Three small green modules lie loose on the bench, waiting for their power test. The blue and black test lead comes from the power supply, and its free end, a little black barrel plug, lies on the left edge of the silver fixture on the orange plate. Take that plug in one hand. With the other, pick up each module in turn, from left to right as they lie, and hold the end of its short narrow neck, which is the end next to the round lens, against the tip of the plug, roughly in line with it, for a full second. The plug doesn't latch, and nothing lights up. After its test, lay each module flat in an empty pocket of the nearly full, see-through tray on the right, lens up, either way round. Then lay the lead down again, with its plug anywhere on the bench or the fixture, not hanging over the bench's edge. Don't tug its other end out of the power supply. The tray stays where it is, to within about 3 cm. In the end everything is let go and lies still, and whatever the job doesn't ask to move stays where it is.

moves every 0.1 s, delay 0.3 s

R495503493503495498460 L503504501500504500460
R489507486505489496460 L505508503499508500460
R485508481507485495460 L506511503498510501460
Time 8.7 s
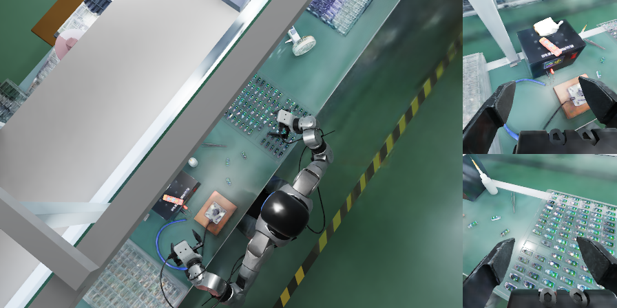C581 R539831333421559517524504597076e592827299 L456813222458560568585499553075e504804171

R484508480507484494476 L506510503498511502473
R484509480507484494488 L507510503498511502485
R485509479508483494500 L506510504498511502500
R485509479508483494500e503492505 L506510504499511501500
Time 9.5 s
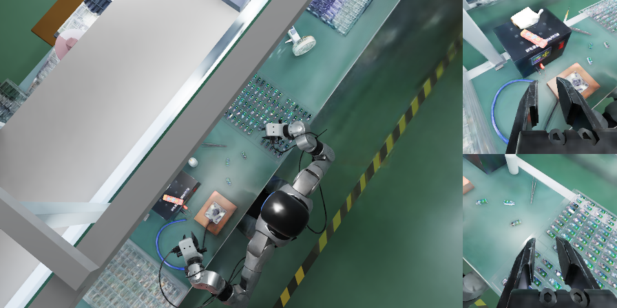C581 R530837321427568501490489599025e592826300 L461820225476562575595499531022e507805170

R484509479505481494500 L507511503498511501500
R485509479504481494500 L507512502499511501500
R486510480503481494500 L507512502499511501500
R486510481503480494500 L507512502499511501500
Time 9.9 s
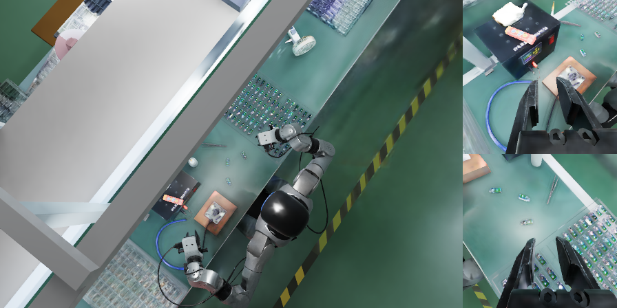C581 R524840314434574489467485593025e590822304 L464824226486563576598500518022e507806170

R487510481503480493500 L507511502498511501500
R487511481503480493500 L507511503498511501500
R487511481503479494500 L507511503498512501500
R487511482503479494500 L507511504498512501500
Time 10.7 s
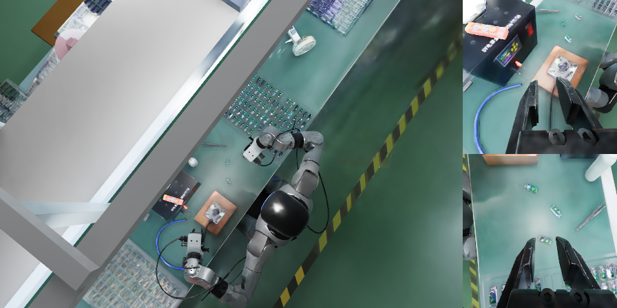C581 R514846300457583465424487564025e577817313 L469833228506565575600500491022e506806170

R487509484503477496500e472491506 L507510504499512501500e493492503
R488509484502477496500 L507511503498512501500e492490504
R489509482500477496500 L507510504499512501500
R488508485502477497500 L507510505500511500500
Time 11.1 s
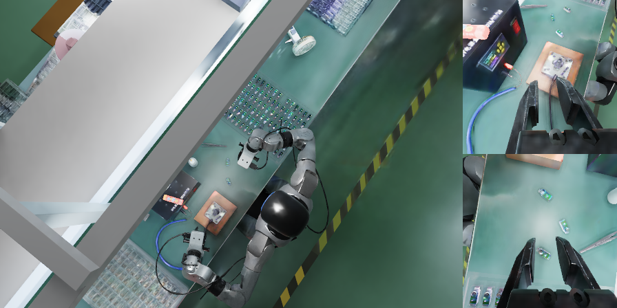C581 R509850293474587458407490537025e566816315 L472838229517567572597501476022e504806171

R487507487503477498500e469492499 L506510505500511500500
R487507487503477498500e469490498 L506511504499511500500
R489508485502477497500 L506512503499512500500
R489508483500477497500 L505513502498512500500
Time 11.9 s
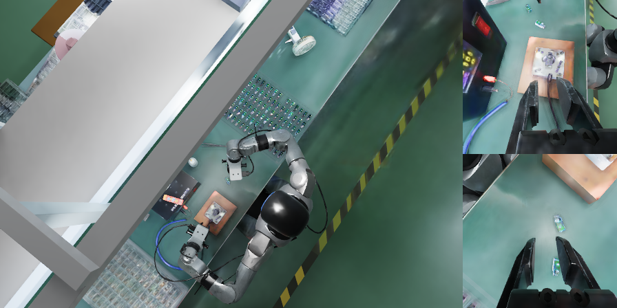C581 R503857281505588453401497484025e546814312 L475845232534569564588501452022e498804175

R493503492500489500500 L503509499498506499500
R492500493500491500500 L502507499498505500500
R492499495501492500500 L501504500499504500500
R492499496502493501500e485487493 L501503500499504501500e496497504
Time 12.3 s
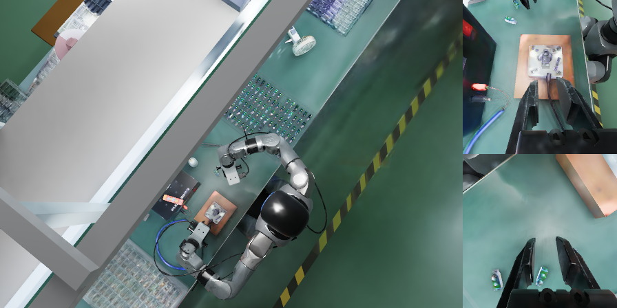C581 R500860279515589458407499465025e538812308 L477849232541569559583500444022e495806178

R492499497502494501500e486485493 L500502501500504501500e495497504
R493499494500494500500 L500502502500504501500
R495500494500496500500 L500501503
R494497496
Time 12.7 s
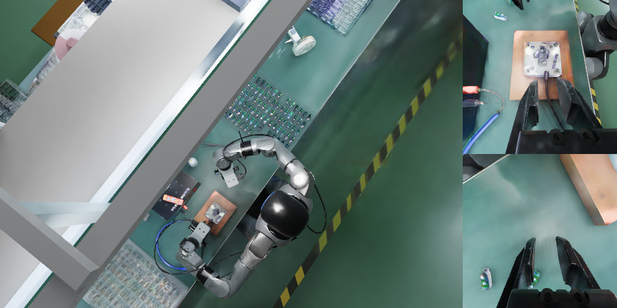C581 R499861278520590462410501456025e534812305 L477851232543571556580499440022e494807179

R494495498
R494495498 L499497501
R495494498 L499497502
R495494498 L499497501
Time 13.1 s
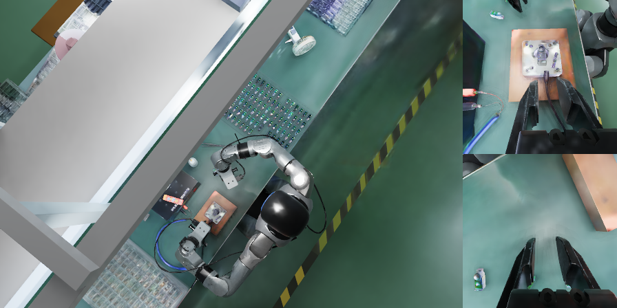C581 R499863277523590463412503453025e532810304 L478852232544570555579498439022e493807179

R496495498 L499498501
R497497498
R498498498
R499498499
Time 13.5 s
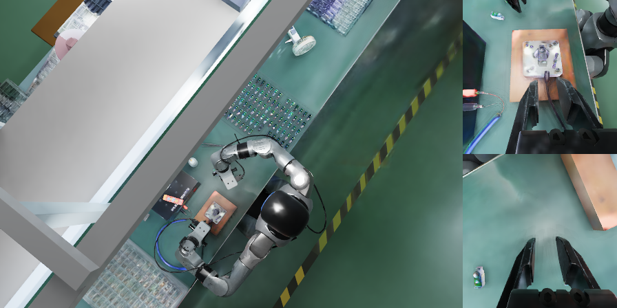C581 R498862277522591464412502452025e531810303 L477852233545570555579499438022e493807179

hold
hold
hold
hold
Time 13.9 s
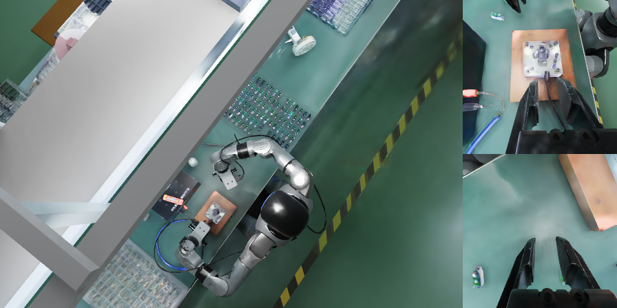C581 R497861276521590463412501453025e531810303 L477852233544570555579499438022e493807179

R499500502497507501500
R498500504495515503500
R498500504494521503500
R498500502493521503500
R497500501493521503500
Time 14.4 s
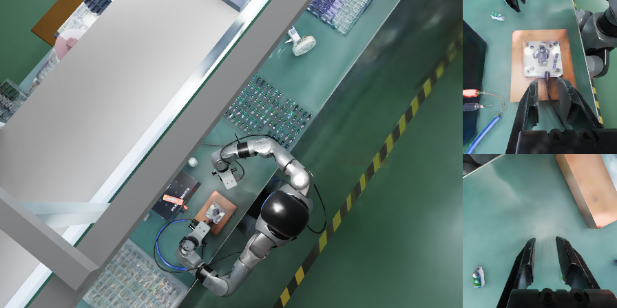C581 R497861278515590458407498463025e534810306 L477851233544570556579499438022e493807179

R497500502493522503500
R497499502493522502500
R496499501492522502500
R496499502492522501500
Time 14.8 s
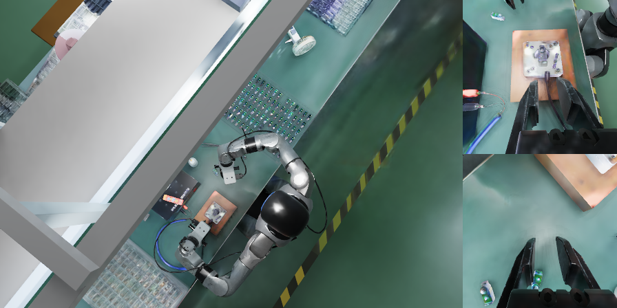C581 R496861279501587450401494486025e540810310 L477851233544570556579499438022e493807179

R496499502492522501500
R496499503493522500500
R496499503493522500500
R496499504493522500500
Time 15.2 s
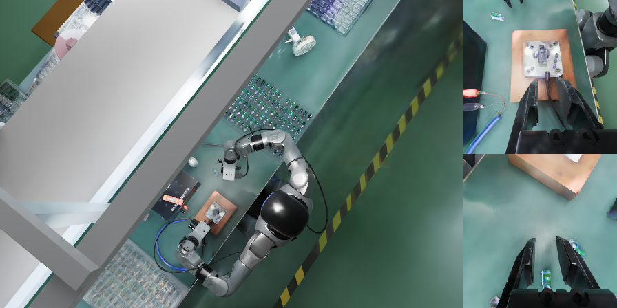C581 R495861281484582445402493518025e547812313 L477851233544570555579499438022e493807179

R496499503493522499500
R496498503493522499500
R496499503493522498500
R496499504493522497500
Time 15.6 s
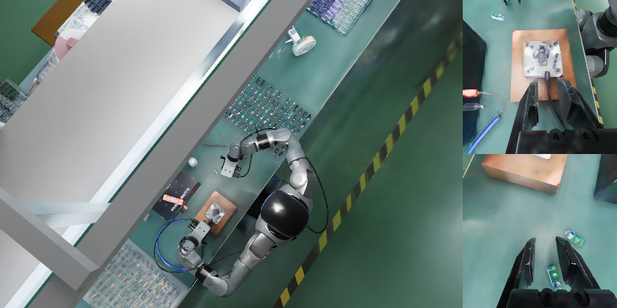C581 R494861282471578444409496541025e551813314 L477851233544570555579499438022e493807179

R495499504494522497500
R496499504495523496500
R496500503495523495500
R496500503495522495500
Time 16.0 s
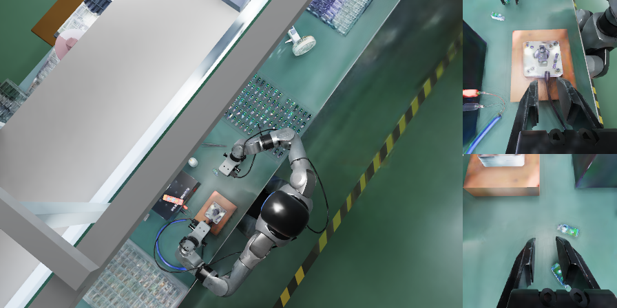C581 R492861284459575448423502564025e554815315 L477851233544570555579499438022e493807179

R496500502496522495500
R496500502497522494500
R496500502497521493500
R496500502497521493500
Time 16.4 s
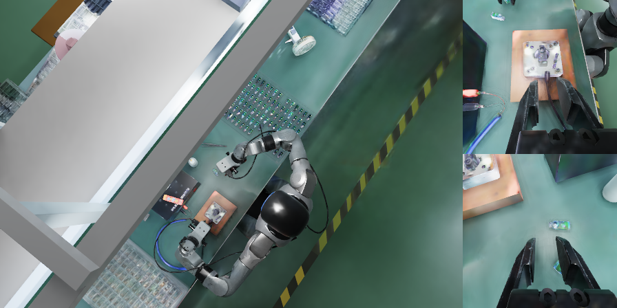C581 R490861285449576459448510585025e554818313 L477851233544570555579499438022e493807179

R497501503498521493500e491519486
R497502504499522492500e489520484
R497502505500522492500
R497502506501521492500
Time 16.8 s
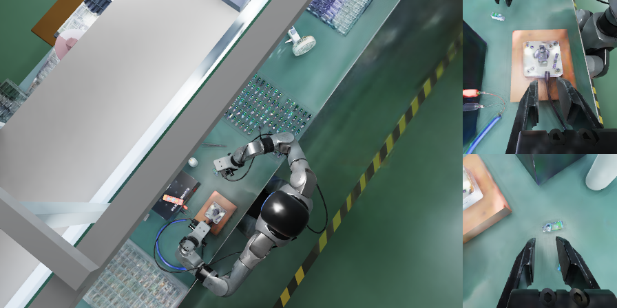C581 R488861285446578469468516594025e552822310 L477851233544570555579499438022e493807179

R498502503501521491500
R498502503502521491500
R499503502502520491500e489503489
R498504502503520492500e491501491
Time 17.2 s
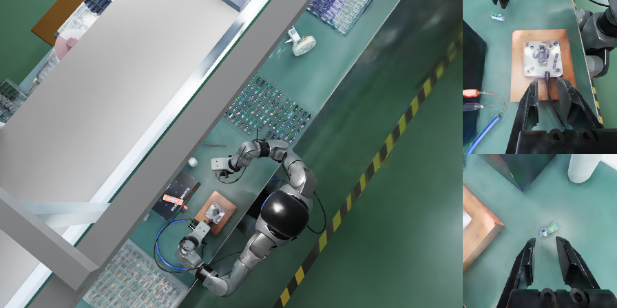C581 R485861286446583484495516599025e547827304 L477851233544570555579499438022e493807179

R497504499504520492500
R497504495504520492500
R497503498505520492500
R496503499506520493500
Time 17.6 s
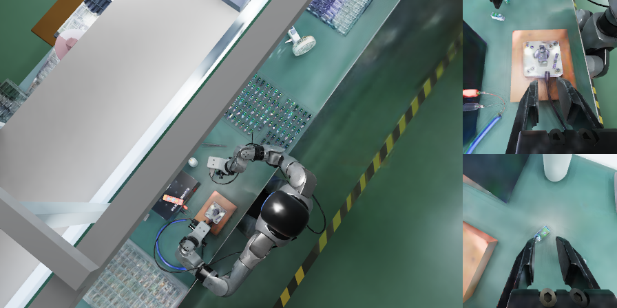C581 R483861287452588500521512597025e542829299 L477851233544570555579499438022e493807179

R496503499507520493500
R497503501505521495500
R498503504504523497500
R500504500501515499500
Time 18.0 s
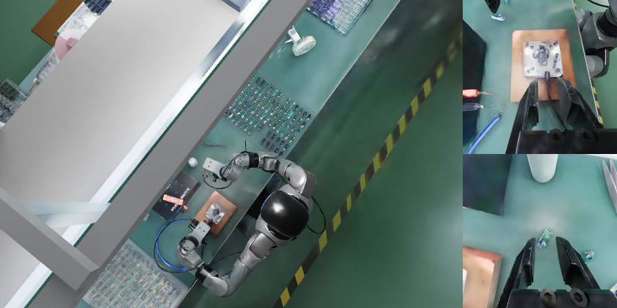C581 R481860286461591515545505589025e538829295 L477851233544570555579499438022e493807179

R502505497500506499500
R502505496
R501503498
R501502498
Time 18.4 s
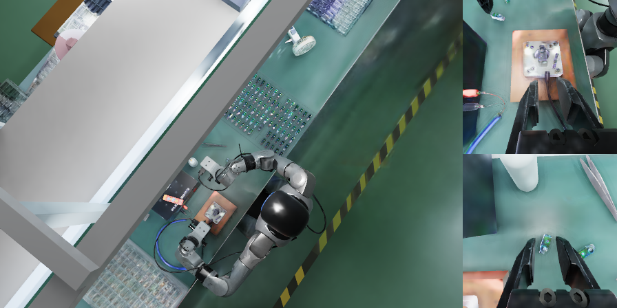C581 R480861287467591525562501579025e535826295 L477851233544570555579499438022e493807179

R501502498
R501502498
hold
hold
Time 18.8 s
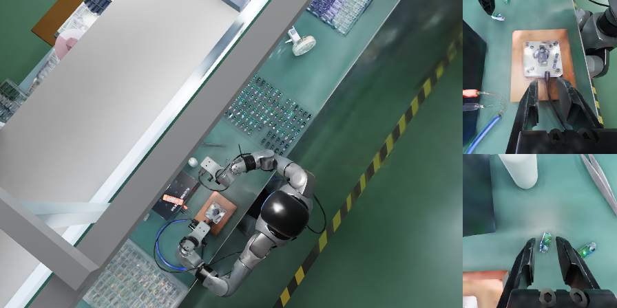C581 R481861287467591525562500579025e535826295 L477851233544570555579499438022e493807179

hold
hold
hold
R501503499 L502504502500501500500
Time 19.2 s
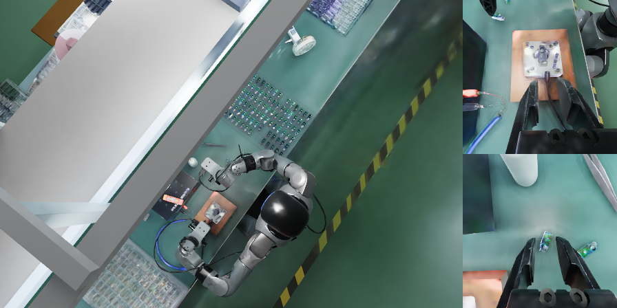C581 R481861287468591525561500579025e536826295 L477851233544570555579499438022e493807179

R502505499500498500500 L504508503
R502506499 L505511503500502500500
R501504499e502507494 L504510501
R501504500e502508492 L503509501
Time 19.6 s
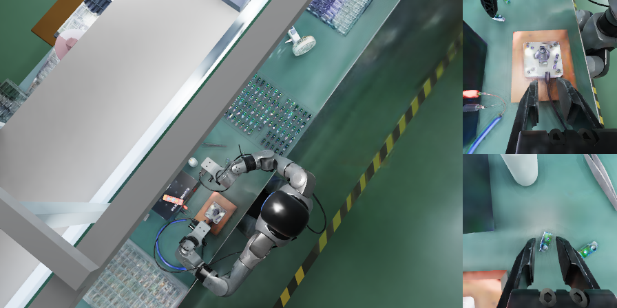C581 R481862287467591525561500579025e536827295 L478852233545570556578500438022e493808180

R500503502 L502509501
R500503503 L502510501e497500503
R500505502500499500500 L502510501e497499503
R501505501 L503510500
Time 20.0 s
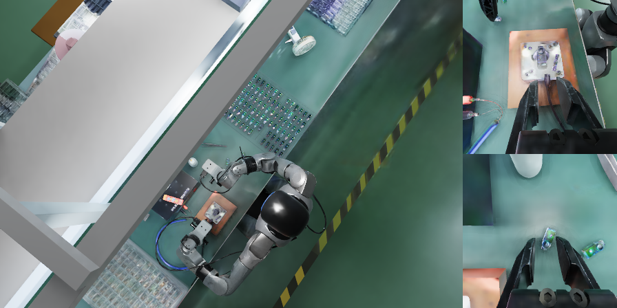C581 R482864286467591525560500580025e537829293 L479854234545570555577500437022e493809180

R501504501e501505493 L503507500
R501503502e500505493 L501504500
R500500503 L501503500
R500500504 L501503500
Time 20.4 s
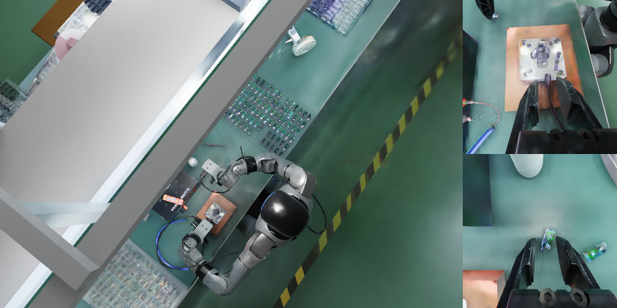C581 R482865286466591524558501581025e537830293 L479857235545570555577500436022e492809180

L501503500
L501503500
L500502499
hold
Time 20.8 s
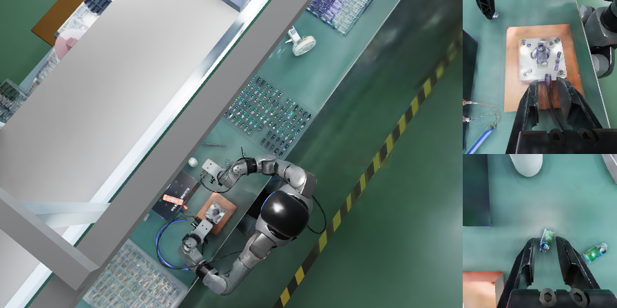C581 R481865286466591524559501581025e537831292 L479857235545570555577500437022e492810180

hold
hold
hold
R500500500500500500475 L501501500500501499478
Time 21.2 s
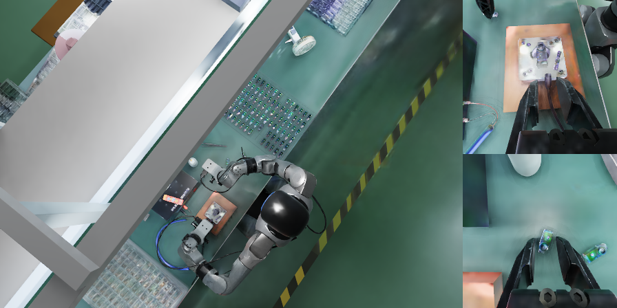C581 R482866286466591524559501581025e537831292 L479857235545570555577500437022e492810181

R500500500500500500475 L501501500500501499478
R500500500500500500488 L501500500500501500491
R500500500500500500488 L501499500500500500493
R500500500500500500488 L501499500500500500493
L501499500500500500493
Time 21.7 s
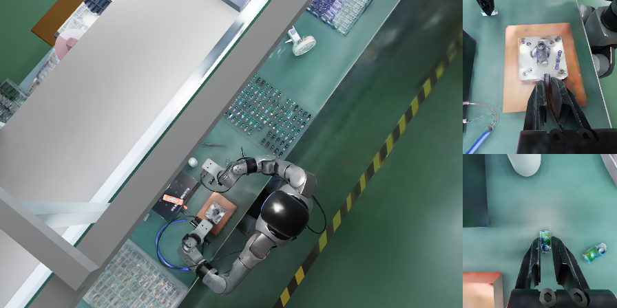C581 R482866286466591524559501581013e537831292 L479858235546570555577499436008e492810181

hold
hold
R497493500498499504490 L499490499502493496493
R494486499496498508490 L497481498504487493493
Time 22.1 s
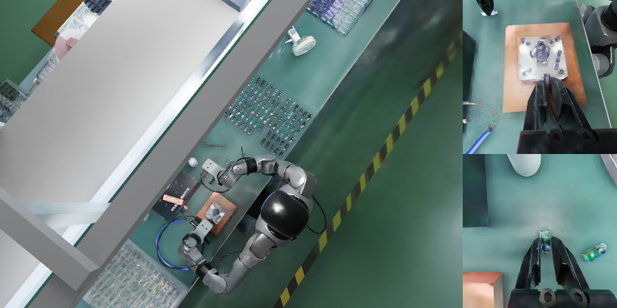C581 R482866286466591524559501581012e538831292 L479858234545570555577499436008e493809180

R491481496493497511490 L495477501506481492493
R490480493492496513490 L493476505508480492493
R488480491491496513490 L493480508509480492493
R487480490490495514490e503505496 L492483511509480493493
